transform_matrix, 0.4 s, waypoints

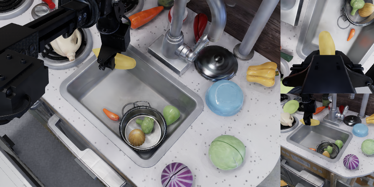R 343 153 54, 0 -1 -100, -91 -41 0, 29. Camera 138 -114 550, 33 31 -89, 68 -73 0
matrix: 0.405 -0.914 0.004 0.343 -0.914 -0.405 -0.006 0.153 0.007 -0.001 -1.000 0.054; gripper: 0.029

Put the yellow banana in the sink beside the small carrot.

matrix: 0.410 -0.912 0.000 0.337 -0.912 -0.410 -0.012 0.138 0.011 0.005 -1.000 0.002; gripper: 0.021
